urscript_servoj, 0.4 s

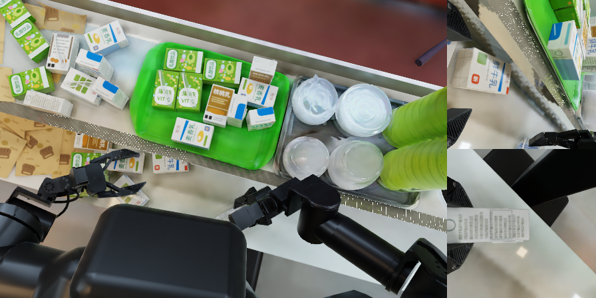R joints -24 -51 81 -105 24 7 53, 135 -111 38, -28 32 -91, 75 66 0, 39. L joints 28 25 0 -65 3 -44 -50, 186 204 62, 46 -77 -43, -86 -51 0, 81. Camera 165 -42 1144, 12 3 -99, 25 -97 0
servoj([-0.4260, -0.8919, 1.4062, -1.8393, 0.4233, 0.1260, 0.9175]) # right
rq_move(160) # right
servoj([0.4931, 0.4319, 0.0083, -1.1311, 0.0458, -0.7661, -0.8792]) # left
rq_move(54) # left

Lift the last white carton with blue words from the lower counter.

servoj([-0.4252, -0.9782, 1.4161, -2.0405, 0.5401, 0.2227, 0.9493]) # right
rq_move(188) # right
rq_move(53) # left
